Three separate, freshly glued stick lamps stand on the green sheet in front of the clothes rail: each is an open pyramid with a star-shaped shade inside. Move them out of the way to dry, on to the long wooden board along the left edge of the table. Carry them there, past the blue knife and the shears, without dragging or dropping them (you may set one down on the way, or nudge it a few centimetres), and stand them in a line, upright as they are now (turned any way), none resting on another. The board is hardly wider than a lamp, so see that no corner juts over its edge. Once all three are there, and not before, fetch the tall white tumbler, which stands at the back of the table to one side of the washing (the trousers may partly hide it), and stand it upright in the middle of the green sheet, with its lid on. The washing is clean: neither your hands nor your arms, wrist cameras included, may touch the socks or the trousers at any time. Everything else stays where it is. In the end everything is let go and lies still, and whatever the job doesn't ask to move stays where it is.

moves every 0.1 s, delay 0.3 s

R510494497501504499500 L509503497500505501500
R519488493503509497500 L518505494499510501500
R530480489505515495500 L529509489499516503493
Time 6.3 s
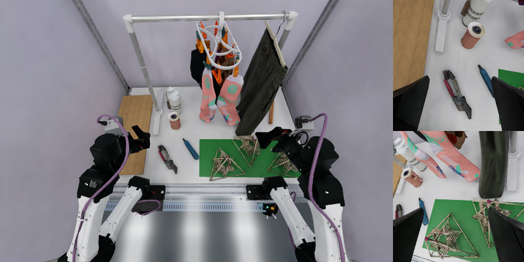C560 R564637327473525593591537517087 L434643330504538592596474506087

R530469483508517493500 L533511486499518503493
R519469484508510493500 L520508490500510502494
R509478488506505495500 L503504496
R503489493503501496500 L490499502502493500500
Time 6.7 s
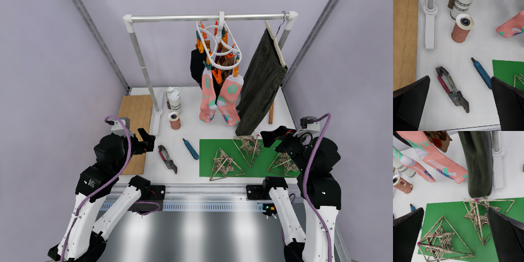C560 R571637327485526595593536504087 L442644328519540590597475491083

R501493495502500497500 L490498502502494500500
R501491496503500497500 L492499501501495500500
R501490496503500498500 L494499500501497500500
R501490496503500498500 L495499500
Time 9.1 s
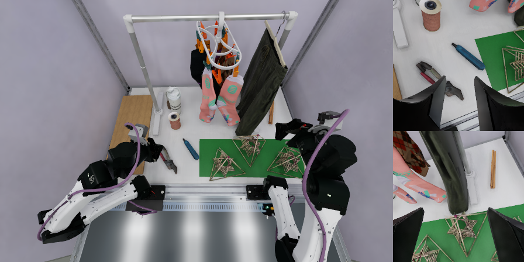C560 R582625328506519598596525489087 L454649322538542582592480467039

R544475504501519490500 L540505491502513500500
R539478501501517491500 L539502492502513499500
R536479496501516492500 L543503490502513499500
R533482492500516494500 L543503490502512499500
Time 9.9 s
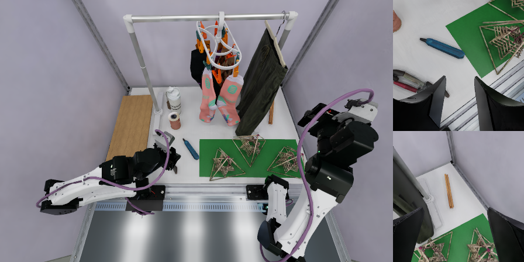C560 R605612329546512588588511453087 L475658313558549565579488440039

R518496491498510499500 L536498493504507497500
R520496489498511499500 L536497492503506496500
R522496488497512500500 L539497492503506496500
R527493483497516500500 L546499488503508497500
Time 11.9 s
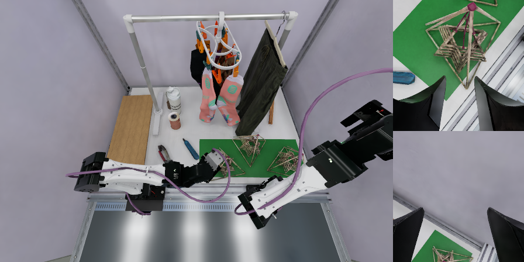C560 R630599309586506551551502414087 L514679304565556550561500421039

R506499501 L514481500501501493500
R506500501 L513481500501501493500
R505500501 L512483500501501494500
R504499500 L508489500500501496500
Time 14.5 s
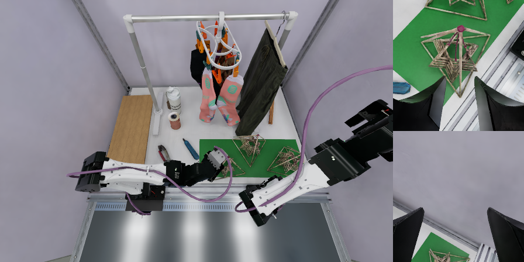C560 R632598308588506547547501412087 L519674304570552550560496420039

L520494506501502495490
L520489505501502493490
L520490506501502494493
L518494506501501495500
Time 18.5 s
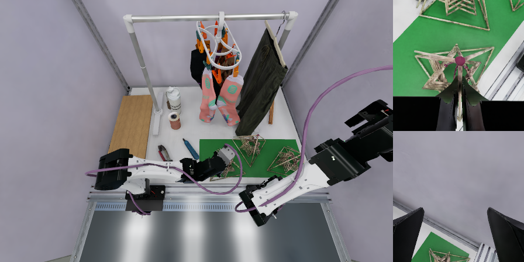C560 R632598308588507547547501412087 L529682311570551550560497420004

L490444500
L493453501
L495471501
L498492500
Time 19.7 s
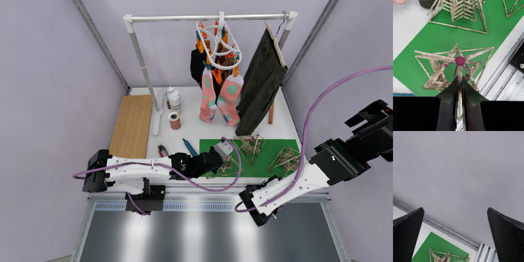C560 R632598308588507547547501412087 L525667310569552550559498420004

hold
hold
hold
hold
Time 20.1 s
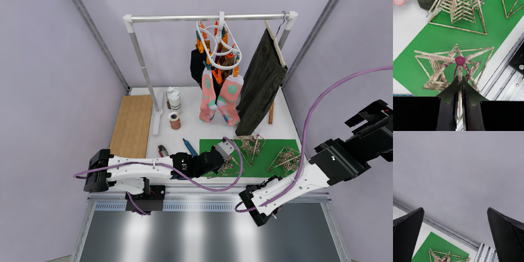C560 R632598308588507547547501412087 L525667310569552550559498419004

L488499505500499500497
L476500509500498500497
L463500514500497500497
L451502515500496500497
L447504514500496501497
L461508507499498502497
L462512506499498504497
L460515507498498505497
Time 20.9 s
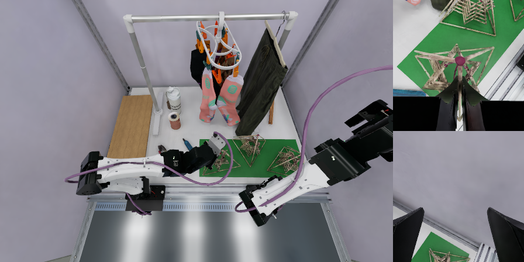C560 R632598308588507547547501412087 L517664316569549553563496422004

L451518510498496506497
L459515507498496504497
L460513505499496504497
L460516505498496504497
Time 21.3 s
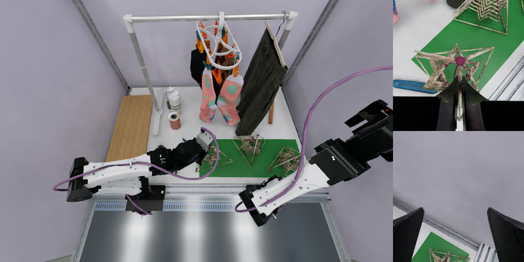C560 R632598308588507547547501412087 L506663320567549556566496425004

L452519509498493505497
L460517506498495505497
L461516504498494504497
L460518505497493505497
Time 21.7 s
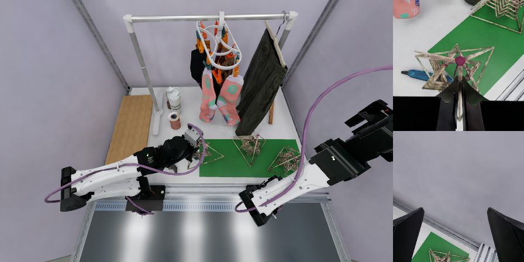C560 R632598308588507547547501412087 L497662323564548560570495429004

L453521507496491505497
L461519504497493505497
L463518503497492505497
L462520503496491505497
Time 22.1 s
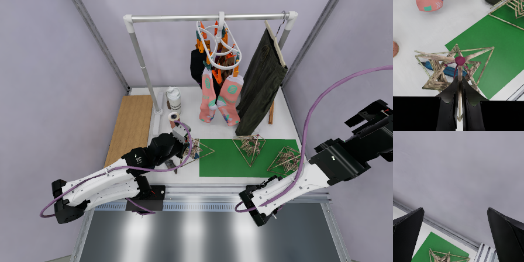C560 R632598308588507547547501412087 L485662328559547566576495436004

L455521506495488505497
L463521503496490504497
L465519501496490504497
L465520501495490504497
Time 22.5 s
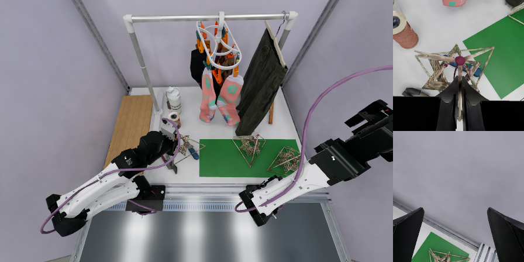C560 R632598308588507547547501412087 L474661332551547572583495444004

L462520503495488504497
L456519505495484503497
L458520503495484503497
L465520502495487502497
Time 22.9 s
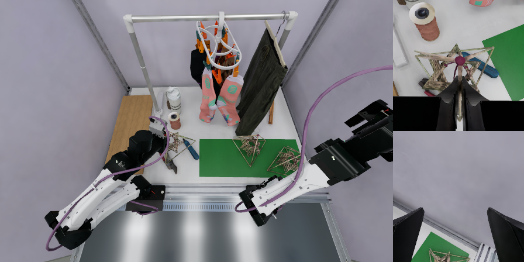C560 R632598308588507547547501412087 L460661336538547580591495460004

L464519502495486502497
L463519502495485502497
L469518501495488502497
L467517502496486501497
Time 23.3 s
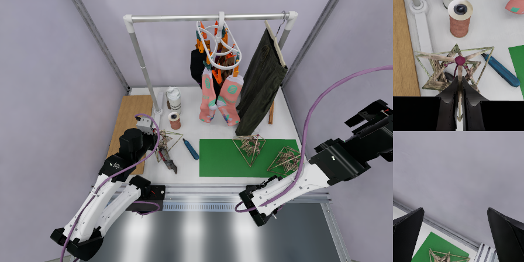C560 R632598308588507547547501412087 L446661339520547586598496479004

L465517503496486501497
L469516503496487500497
L468516506496487500497
L469516511497488500497
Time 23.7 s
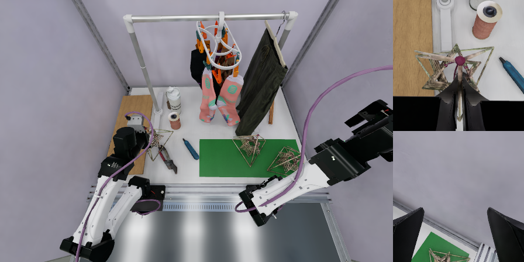C560 R632598308588507547547501412087 L434662341505548588600497497004

L468514513497488500497
L465512520499488500497
L467509525500491500497
L467507530502492500497
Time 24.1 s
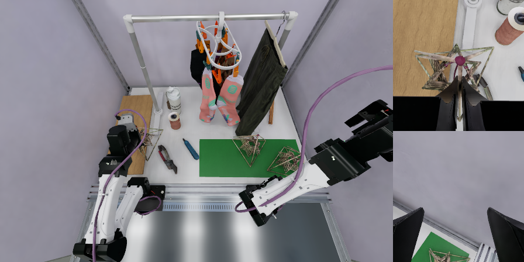C560 R632598308588507547547501412087 L422663343489550586599497515004

L476503525503495500497
L480498529505498500497
L481495534505499500497
L476491541506499501497
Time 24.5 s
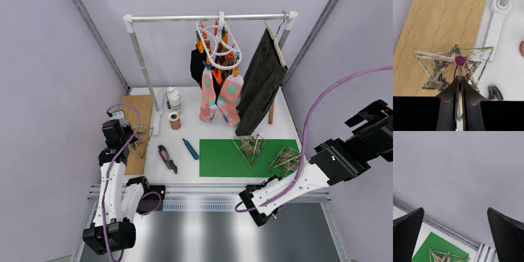C560 R632598308588507547547501412087 L410668349477555580596498529004

L481489535507500502497
L484490537507502502497
L486489539507503502497
L484488548507503502497
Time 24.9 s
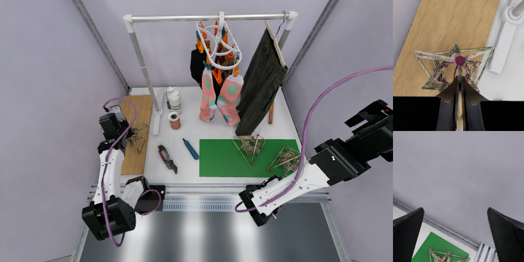C560 R632598308588507547547501412087 L404671357474557578594497533004

L487491539506503501497
L490493538506504501497
L492492540506505501497
L491491549506506501497
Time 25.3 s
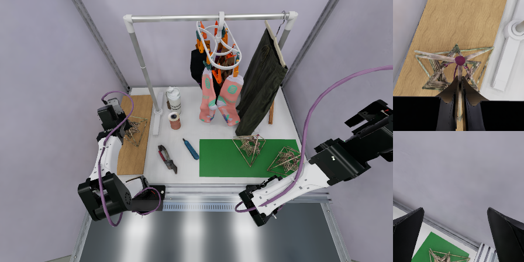C560 R632598308588507547547501412087 L399671368475557578595497532004

L494493540505505501497
L497495539505505501497
L498494540505506501497
L498493549505507501497
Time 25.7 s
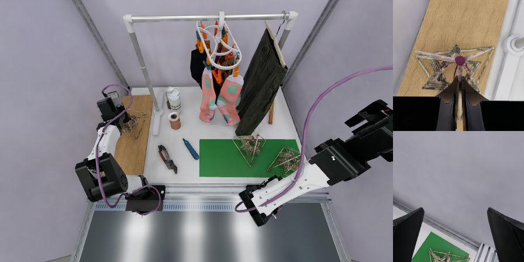C560 R632598308588507547547501412087 L395672380477556580595497530004

L500495540504506501497
L502497538504506501497
L504496539504507501497
L504495548504508501497
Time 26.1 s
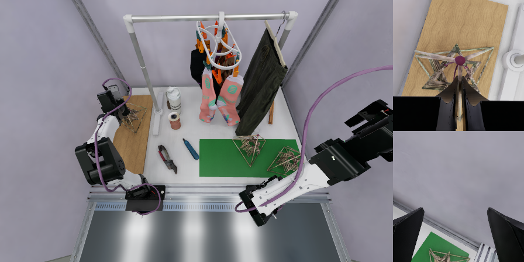C560 R632598308588507547547501412087 L392672391479555581596497527004

L504496540504507500497
L505499536503507500497
L506498532502506500497
L506496534503506500497
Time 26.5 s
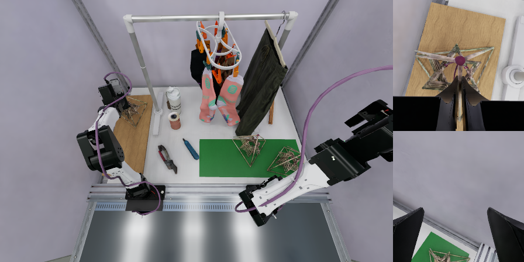C560 R632598308588507547547501412087 L391673403482554582597497523004

L507499530502506500497
L509504522500506499497
L509504517499505499497
L509503515499505499497
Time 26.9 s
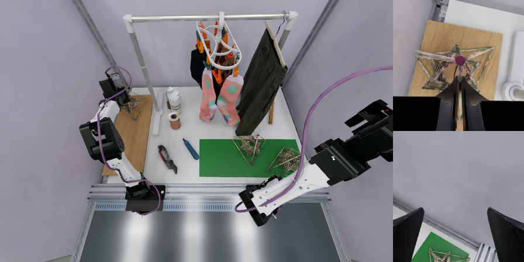C560 R632598308588507547547501412087 L389672413484552584598497520004

L510502512499505499497
L510503510499504499497
L510504509499504499497
L510504510499504499497
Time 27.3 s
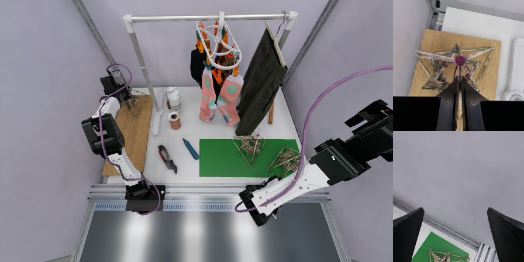C560 R632598308588507547547501412087 L389673419486552585598497518004

L510504509499504499497
L510504506499504499497
L510503503499503499497
L510503501499503499497
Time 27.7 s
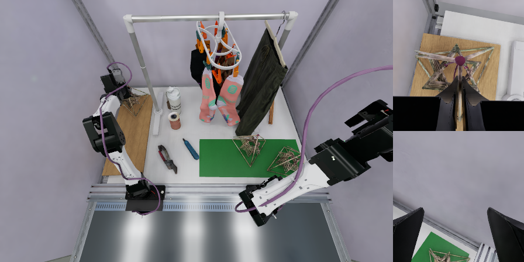C560 R632598308588507547547501412087 L389673422487551585599497517004

L510502502499503499497
L510502502499503499497
L510502502499503499497
L509503501499503499497
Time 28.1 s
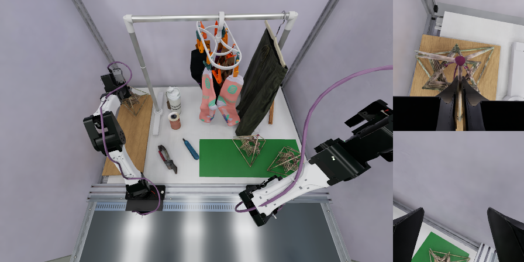C560 R632598308588507547547501412087 L389673423487552585599497516004

L506503500
L502502500
hold
hold
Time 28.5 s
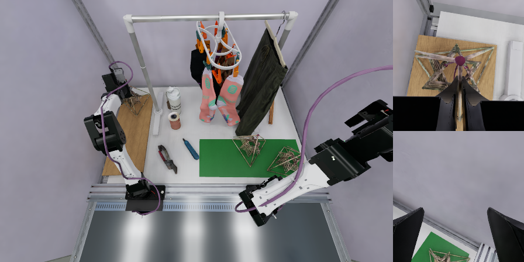C560 R632598308588507547547501412087 L391673423490552585599497514004

hold
hold
hold
hold
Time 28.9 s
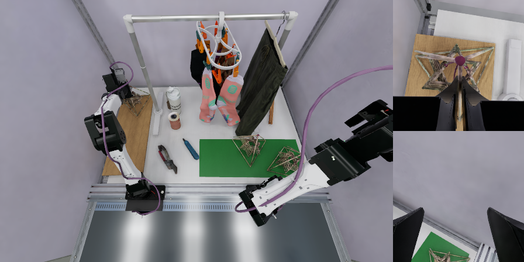C560 R632598308588507547547501412087 L391674423491553584599496513004

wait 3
L499504501
L498508502
L498511503
L498511503500501500497
L499510503
L499509503
L500508503
L499509503
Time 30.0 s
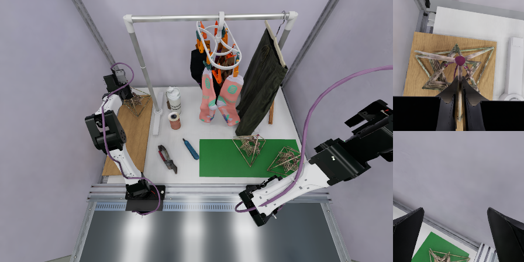C560 R632598308588507547547501412087 L391677424491554583599496513004

L500509501
L500509500
L500509499
L500509498
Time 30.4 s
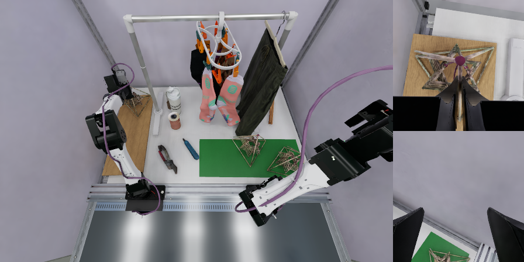C560 R632598308588507547547501412087 L391677425491553584599497512004

L500509498
L501509498
L500507498
L500503499
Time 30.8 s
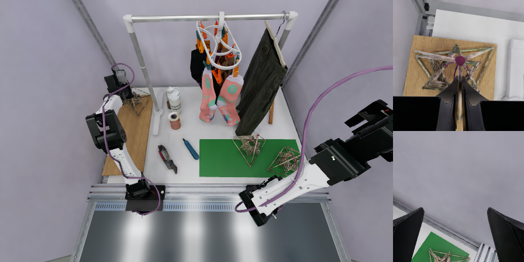C560 R632598308588507547547501412087 L391678425491553585599497512004

L500502499
L499502499
hold
L500502499
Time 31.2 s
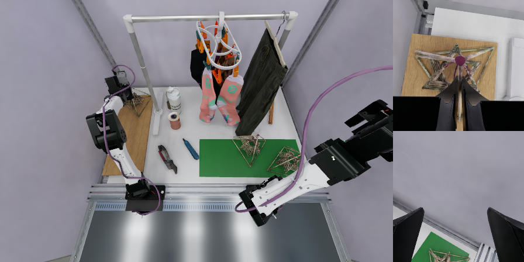C560 R632598308588507547547501412087 L391679425492552585599496512004

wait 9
L500501499499500500527
L500501499499500500527
L500501499499500500523
hold
hold
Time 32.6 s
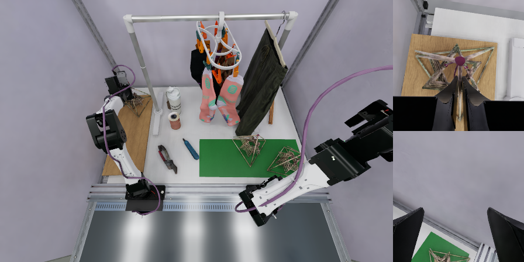C560 R632598308588507547547501412087 L392680425492552585599496512017

L499498500
L499497500
L500489489501500500508
L502480478501500500508
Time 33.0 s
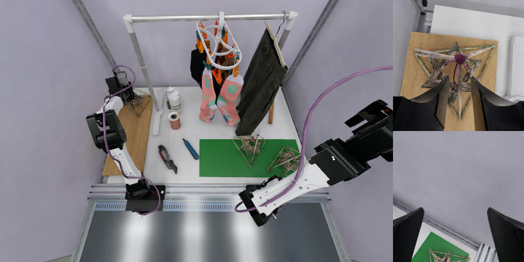C560 R632598308588507547547501412087 L392680424492553584599496512030

L505468459501500500507
L507448445504500501500
L505442459507500501500
L509446465509500501500
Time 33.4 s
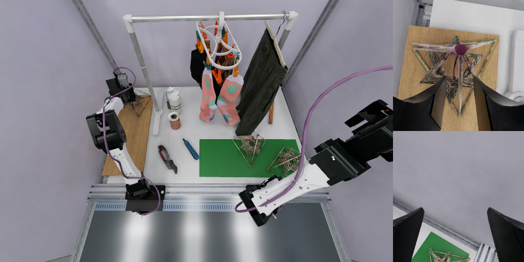C560 R632598308588507547547501412087 L392684421492557582599496512037

L513464468507499500500
L519486459502499498500
L516488468502499498500
L517480470505498499500
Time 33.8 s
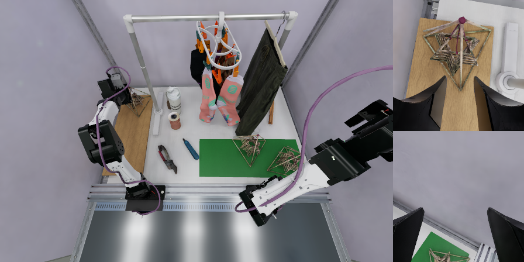C560 R632598308588507547547501412087 L393670409490553584599497513038

L519478469507496498500
L523483461506495498500
L520481472507496498500
L520479475508497499500
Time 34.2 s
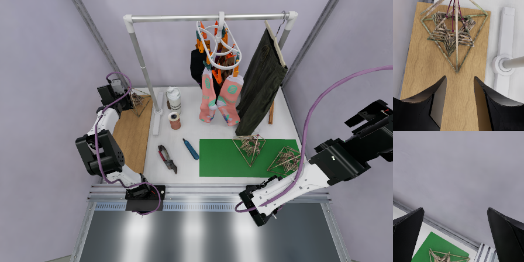C560 R632598308588507547547501412087 L397670396491555583599496514038

L521483473507497498500
L526490466505497497500
L521487474505497497500
L522486474505497497500
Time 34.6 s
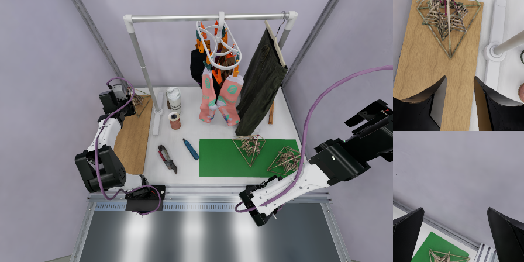C560 R632598308588507547547501412087 L403668386490553584599494516038

L523491471504498497500
L529498464502498497500
L523497470502499497500
L524494473503499497500
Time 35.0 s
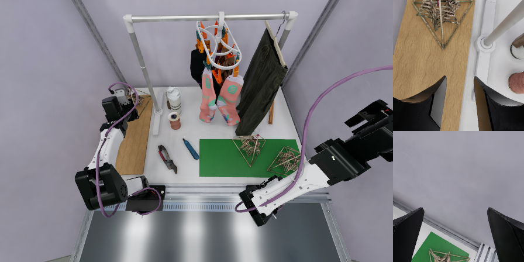C560 R632598308588507547547501412087 L410665378490550586598493516038

L525497473502500496500
L531502467501501496500
L526501473501501496500
L524500474501501496500
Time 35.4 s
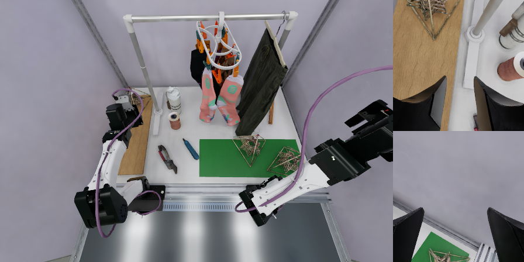C560 R632598308588507547547501412087 L418663369492548588599491514038

L526502475500502496500
L533505471499504496500
L527504476500503497500
L525502477500503497500
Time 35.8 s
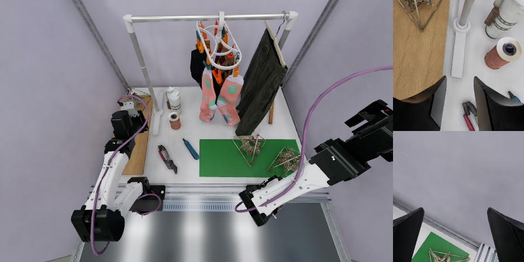C560 R632598308588507547547501412087 L427662361498546589599489508038

L526504478500504497500
L533506476499506497500
L526505480500505497500
L525504482500504497500
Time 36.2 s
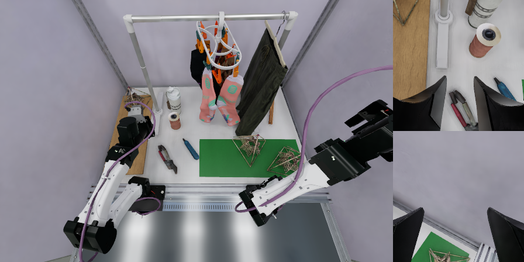C560 R632598308588507547547501412087 L436662354506545589599487500038

L527504484499505497500
L534505481499507497500
L527503485500506497500
L525503487500505497500
